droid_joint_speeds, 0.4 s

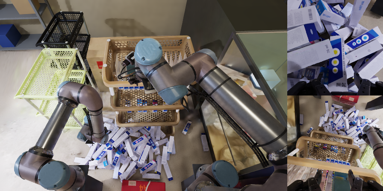R joints 127 -100 91 -102 -102 24, 356 -24 449, 40 4 -92, -19 98 -4, 63. L joints 72 -10 117 -193 -99 -48, 396 354 -387, -10 -13 -99, -53 84 -6, 71. Camera -114 -22 1028, 56 0 -83, -1 -100 -1

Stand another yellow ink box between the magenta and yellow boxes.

[0.00, 0.00, 0.00, 0.00, 0.00, 0.00, 0.28, 0.00, 0.00, 0.00, 0.00, 0.00, 0.00, 0.82]
